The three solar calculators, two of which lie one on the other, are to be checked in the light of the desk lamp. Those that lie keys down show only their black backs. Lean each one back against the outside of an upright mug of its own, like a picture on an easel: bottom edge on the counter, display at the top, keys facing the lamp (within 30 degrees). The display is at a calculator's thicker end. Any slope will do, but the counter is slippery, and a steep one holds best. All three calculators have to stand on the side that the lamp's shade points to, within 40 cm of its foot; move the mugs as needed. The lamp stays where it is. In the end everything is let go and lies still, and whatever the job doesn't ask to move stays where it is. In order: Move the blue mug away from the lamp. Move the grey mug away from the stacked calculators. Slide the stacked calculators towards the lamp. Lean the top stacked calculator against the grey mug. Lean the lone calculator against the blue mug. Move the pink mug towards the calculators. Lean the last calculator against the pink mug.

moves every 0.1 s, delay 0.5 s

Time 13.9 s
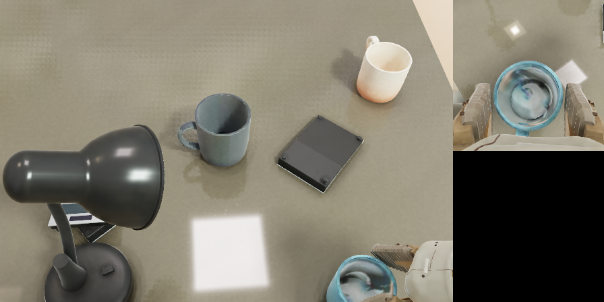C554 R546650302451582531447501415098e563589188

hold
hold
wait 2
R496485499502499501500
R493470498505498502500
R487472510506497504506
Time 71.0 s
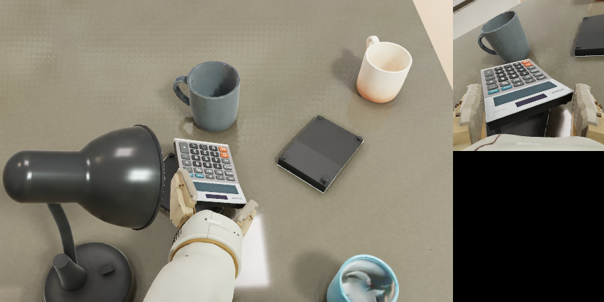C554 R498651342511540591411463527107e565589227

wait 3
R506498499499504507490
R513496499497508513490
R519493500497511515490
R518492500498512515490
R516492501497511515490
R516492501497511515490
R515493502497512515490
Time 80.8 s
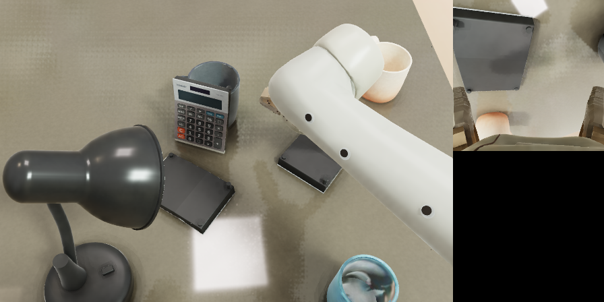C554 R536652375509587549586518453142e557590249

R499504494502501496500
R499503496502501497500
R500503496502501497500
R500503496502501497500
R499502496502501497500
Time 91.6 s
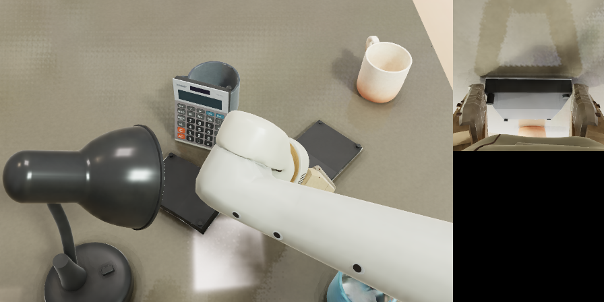C554 R535666358539581544574501432102e556589249

R501497500
R501497500
R501497500
R501498501
hold
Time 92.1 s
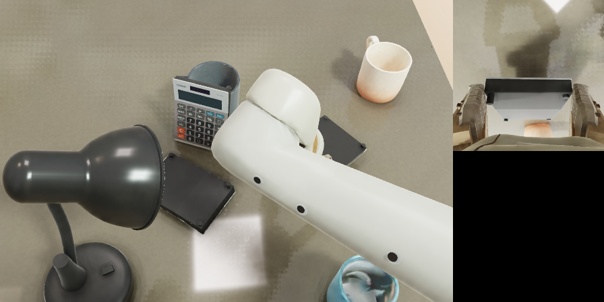C554 R534656356529587539570509429102e559589245

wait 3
R498492494499502505490
R497485488498504511490
R497481484497505515490
R497481481496506517490
R496482481495506517490
R497482481495506516490
R496484481496506516490
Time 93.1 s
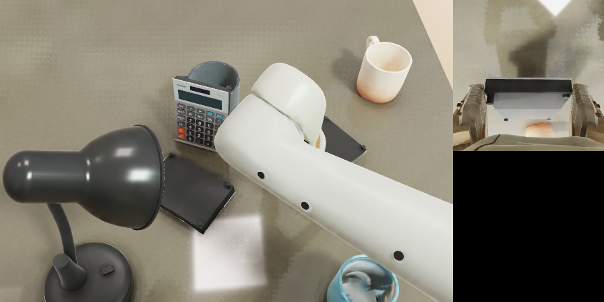C554 R534654354525589538568511428102e560589244

R496484481496506517490
R497484481496506517490
R497485481495506516490
R496487481495506516490
R496488481495506516490
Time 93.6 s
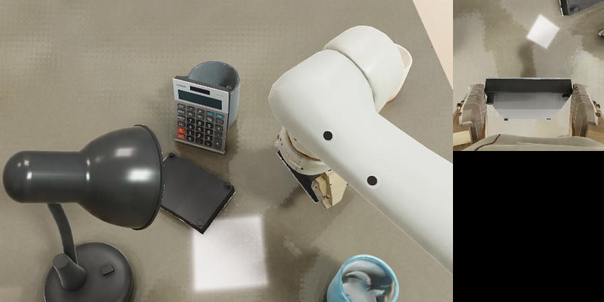C554 R532645344501596527555522419102e564589237

R497488481495507516490
R497489482495507516490
R497491481495507516490
R497492481495507516490
R498492480494507516490
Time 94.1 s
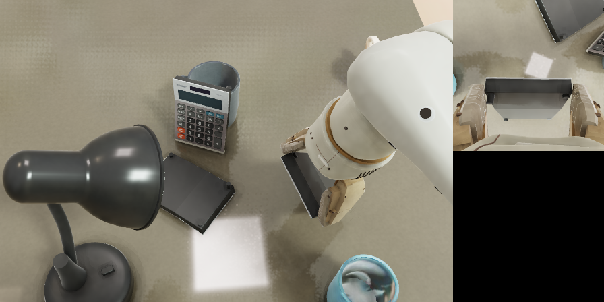C554 R529638334474595518539527412102e568590230

R499493480494507516490
R500495481494507516490
R501496480494508516490
R503498480494508514490
R505499482494506512490e499499481
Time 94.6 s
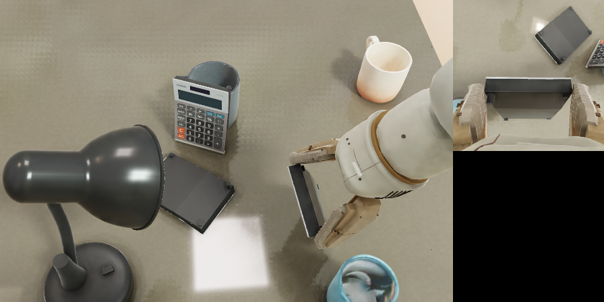C554 R527633324449585513520526405102e571591222

R504500487496505509490e497498487
R503505492496504507490
R502505493497503506490
R503505495497503504490
R503503495498502504490
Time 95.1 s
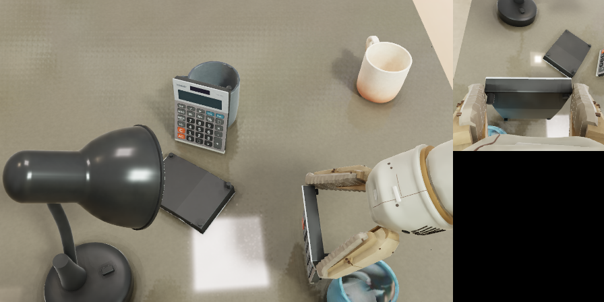C554 R528630313429570511502517402102e574592212

R502502495499502504490
R502502496499502503490
R501502496498502503490
R501502496498502503490
R502501497
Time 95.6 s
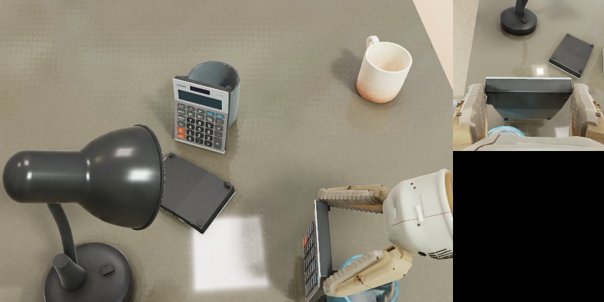C554 R530632309423563511494511401102e574591207

hold
hold
hold
hold
hold
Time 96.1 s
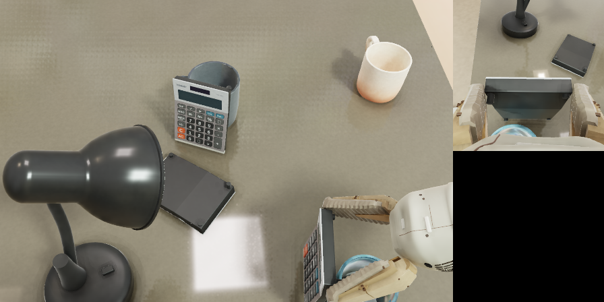C554 R531633307420559512491508401102e574592205

hold
R502505497499503504490
R504509495498504507490
R505508495498503505490
R504506497498502503490
R504505497498502503490
R505505498499502502490
R504504499499502502490
R503503498
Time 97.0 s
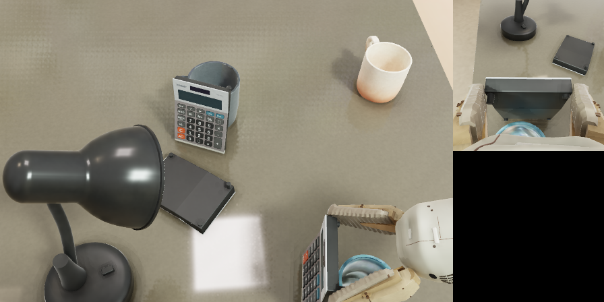C554 R532635305417554514487505401102e574592203

R503504499499501501490
R503503499499501502490
R503503499
R502503500499501501531
R500502500500500500531
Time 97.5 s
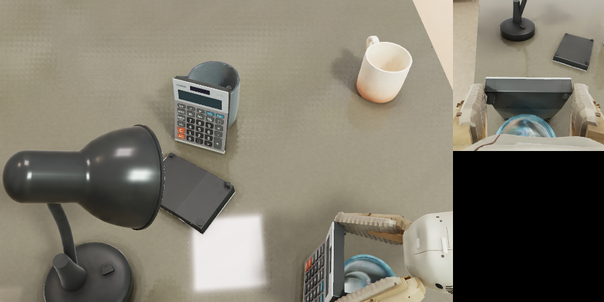C554 R534638304415551515483502401102e574592201

R500502501500500500525
R500502500499500500506
hold
hold
hold
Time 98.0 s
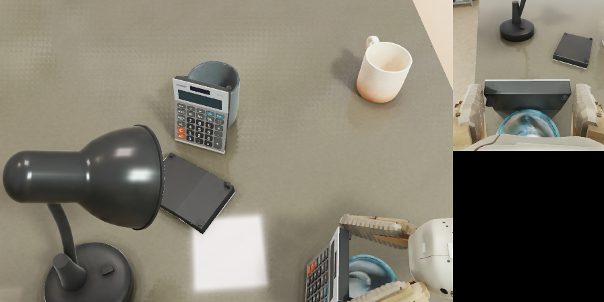C554 R535638304414549516482501402117e574592201

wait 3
R511492497500506496500
R521484493499512492500
R523476499500515491500
R520476508499515490500
R515480521499515490500
R512485530499515491500
R506492521499509495500
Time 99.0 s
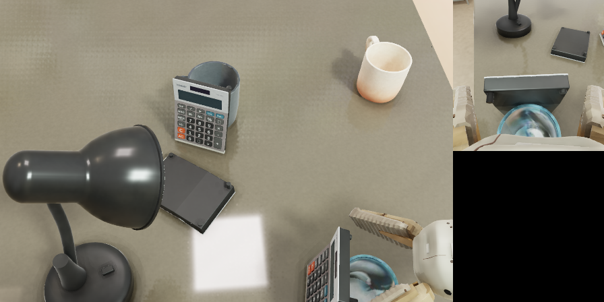C554 R538638303418553520476499403132e574592199

R505495522500507496500
R508496531499510494500
R506496535499511494500
R507498535500510495505
R508499535500508496505
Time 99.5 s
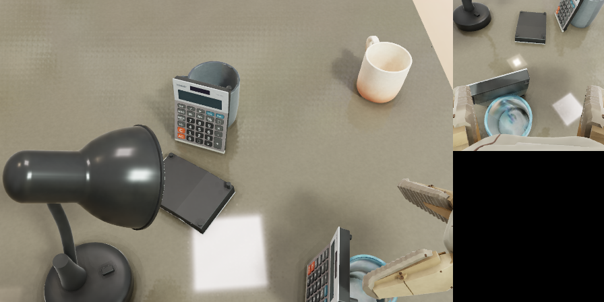C554 R547629311436566539451503413132e573592194

R507500536499508497500
R503501525500505498500
R504502525500504498500
R508501531500506498500
R508503536501507498500
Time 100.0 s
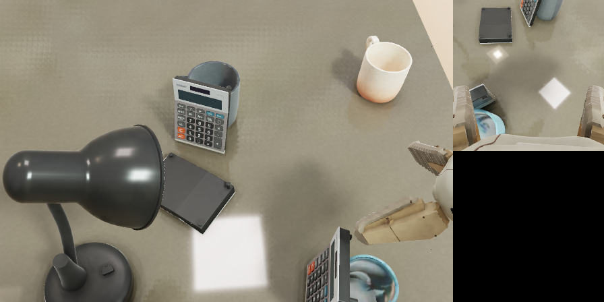C554 R551627327450572548436507424135e572590202

R506502525501505499500
R506503524500504499500
R510504531501505499500
R510506535501505499500
R508504524500503500500
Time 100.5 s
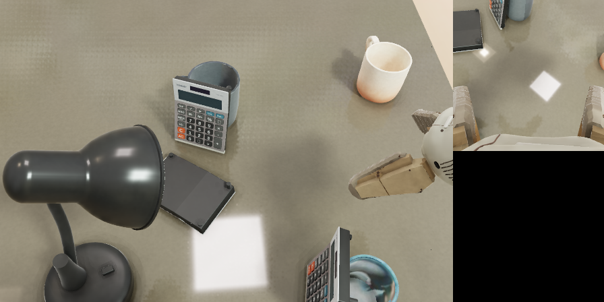C554 R555628343459574554427510432136e571589213

R508505524500503500505
R511506530501504500505
R511508535501504501500
R507506523
R509507523501501501500
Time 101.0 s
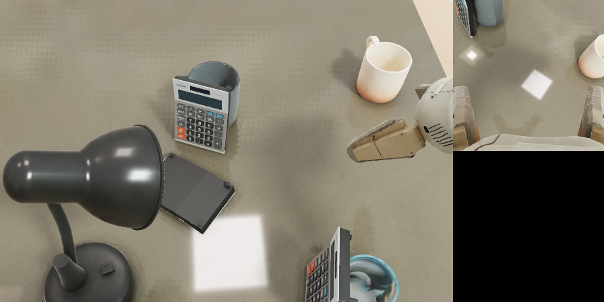C554 R559630357465574558422511439136e569589225

R512506529502502501500
R515511533501503501500
R510508523e503509521
R511509523501502502500e506511521
R514509528502502503500
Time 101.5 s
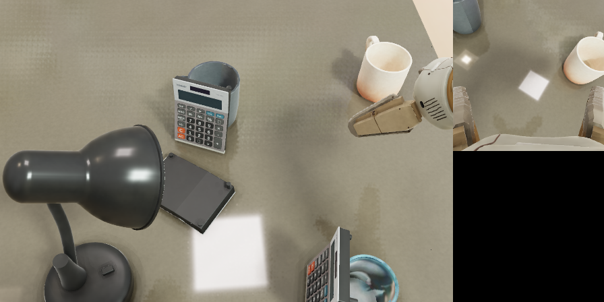C554 R563632370468573560419511443140e567591237

R513513531502501503500
R511511522
R510509518501500502500
R508507517502500502500
R508509515501501502500
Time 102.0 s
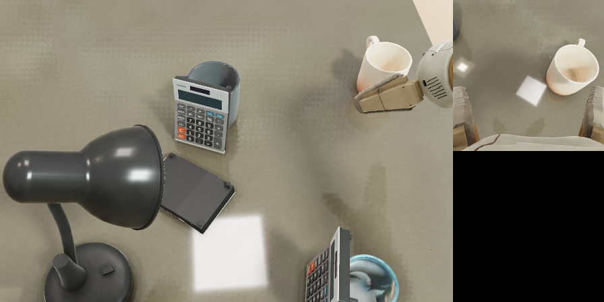C554 R569635384468570563416510446140e567595249

R506506513
R505504511501500501500
R504504508
R504503506501500501500
R503502505
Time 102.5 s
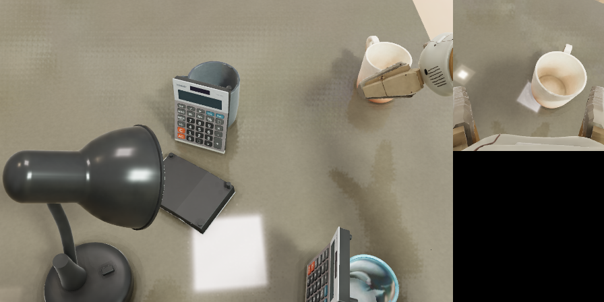C554 R573640395465567565415508447140e568601260

R502501505
R501501505501499501500
R502501505
R502501504
R500501503
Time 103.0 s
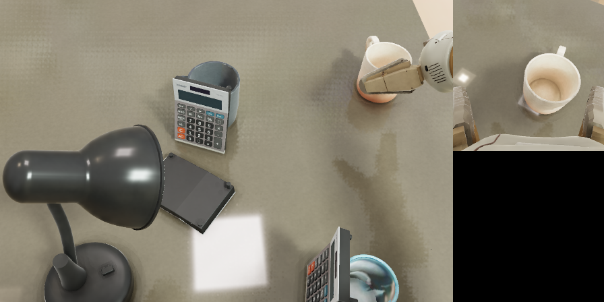C554 R576642399464566566415507448140e569605265

hold
hold
R501498500
R500498500
hold
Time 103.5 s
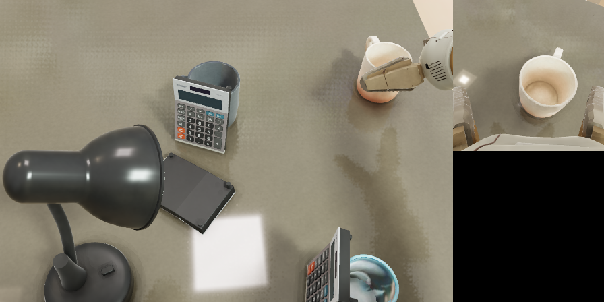C554 R576643401463565566415506447140e570607267

hold
hold
R504502508502500502500
R508505516503499504500
R508513519502499505500
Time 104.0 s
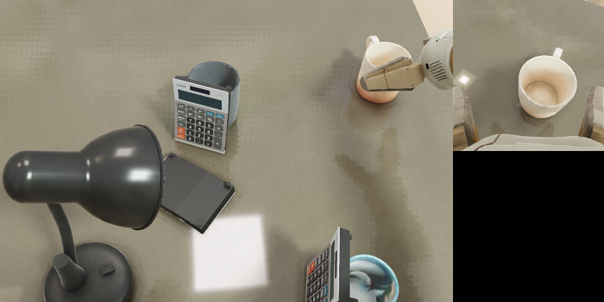C554 R576643401463565566415506447140e570608268

R505517517501499504500
R503516514501499503500
R502510509
R500508507500500502500
R498506507
R498506507501500501500
R498505506501499502500
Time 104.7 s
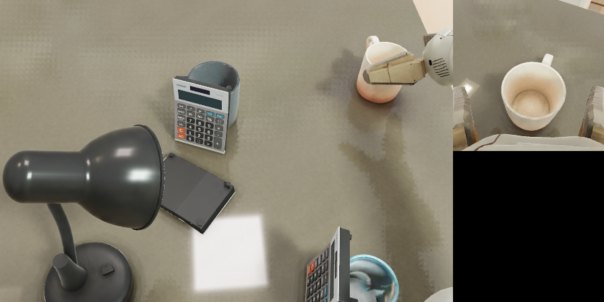C554 R579646409458560569416503446140e573615274

R499505505
R499505504
R497504504
R496502504500500501500
R497502504
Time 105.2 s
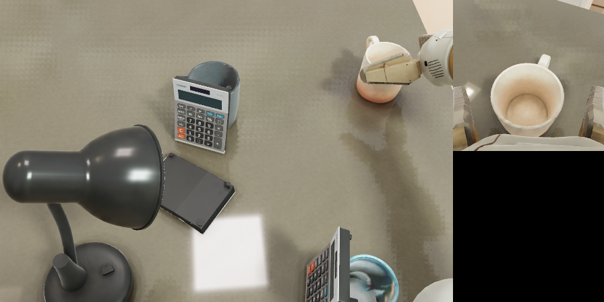C554 R579649412456558569416502446140e574619278

R498501502500500501460
R498501502500500501460
R499501501500500500460
R499501501500500500460
R499500501500500500460
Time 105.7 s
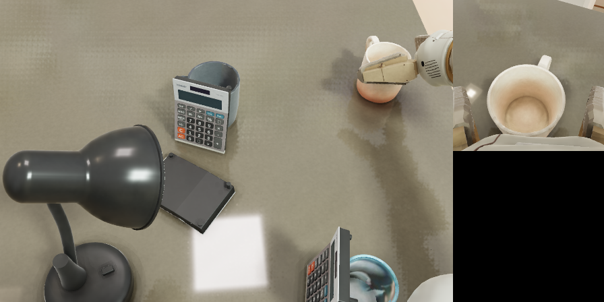C554 R578650414455557569416500445140e575621279

R499500501500500500460
R499501501500500500460
R499501500500500500460
hold
hold
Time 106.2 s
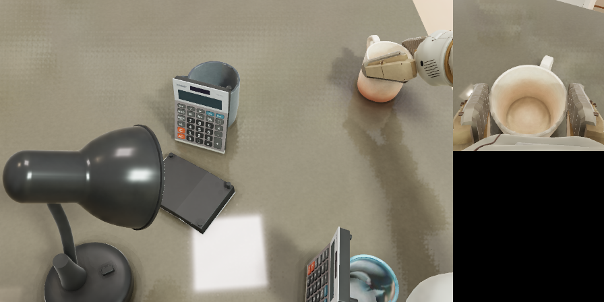C554 R578651414455557569416500445093e575621280

hold
R496488494
R492475489
R495477492
R501485497
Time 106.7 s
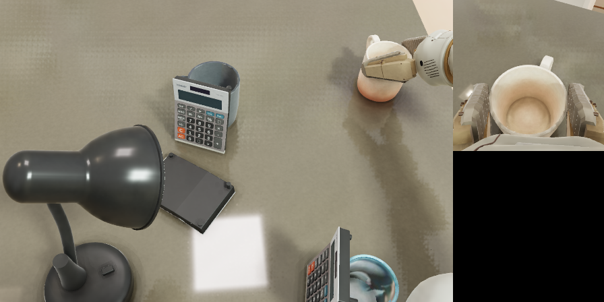C554 R578651414455557569416500445093e574621280

R503495499
R502495499
R502495500
R502494500
R502495500
R501497500
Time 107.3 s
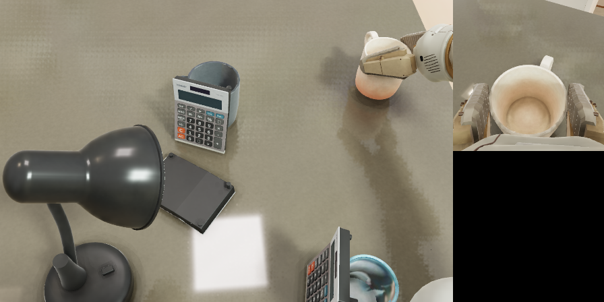C554 R575646412454557568417499445093e573618278

R501497500
R501498500
hold
hold
hold
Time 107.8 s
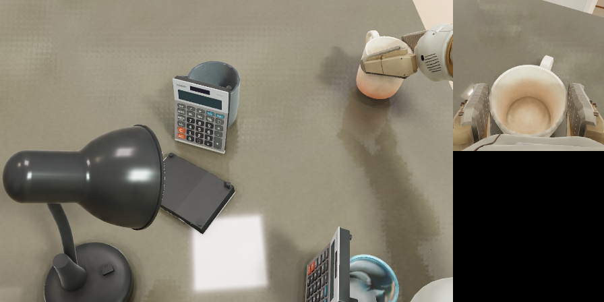C554 R576645412455557568417500445093e573618277

hold
R492496488
R484492475
R485489479501499499490
R484490479
R480497474
R476494469
R483493479
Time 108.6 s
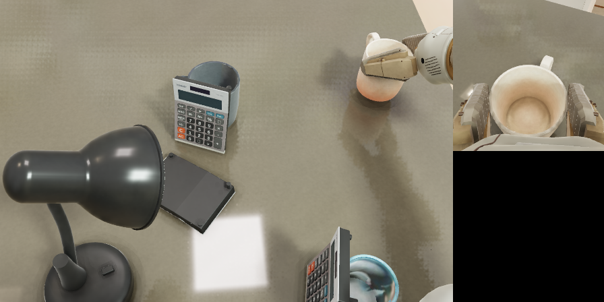C554 R575645409455557569416499446093e573614274

R483494479
R480499474
R477497469
R484495478
R485496479
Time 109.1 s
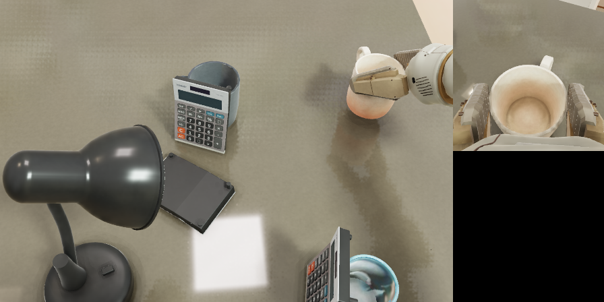C554 R567642396456557569416501446093e572602257

R481501474
R478500469
R485497478
R486499478
R482503473
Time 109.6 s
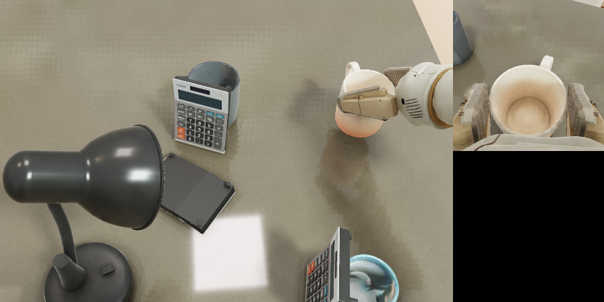C554 R559641384455557569416501445093e571596243

R479502468
R486500478
R486503478
R484507476
R484506476
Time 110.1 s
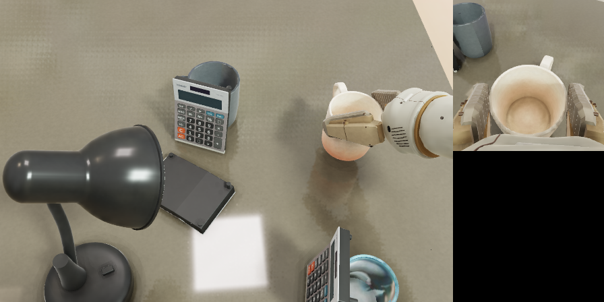C554 R551642371455557569416500445093e571592230

R490503484
R493506488
R493509490
R493509491
R494507492
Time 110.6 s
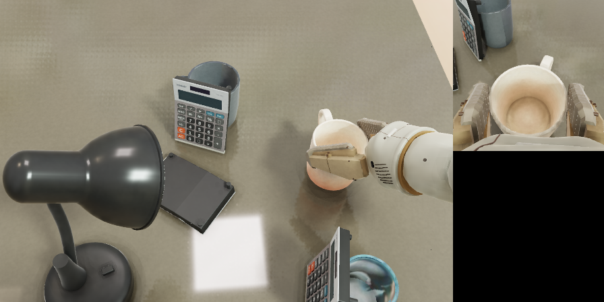C554 R544644358455557569416500445093e570590217

R495506494
R496504496
R497505497
R497506497
R497506497
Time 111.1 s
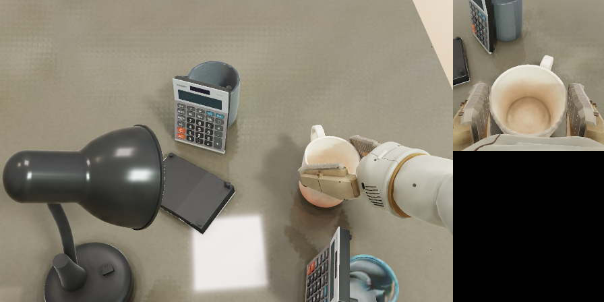C554 R541647352455557569416501445093e570589212

R497505497
R498505497
R498504498
R498503500499500499531
R498502500499500499531
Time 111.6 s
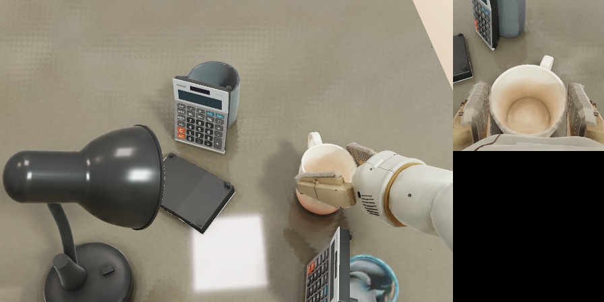C554 R539649350455557569416501445093e570589210

R498502499500499500525
R498504499500499500506
R499505499
R499504499
R499503500
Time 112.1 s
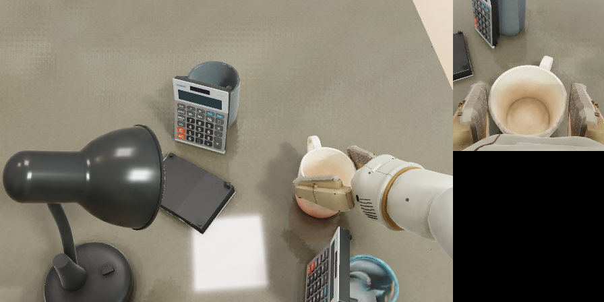C554 R539650350456557569416501446107e570589209

R499502500
hold
hold
hold
hold
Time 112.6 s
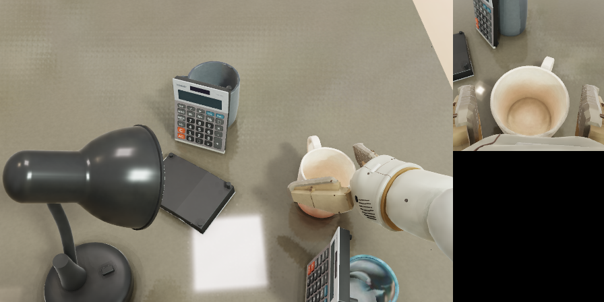C554 R539650350456557569416501446122e570589209

R503488495499499498500
R507476490499498496500
R492467489499495495500
R474467488498493494500
R463480493498492494508
R463492497498492495508
R465499499497493496500
R466504500497494497505
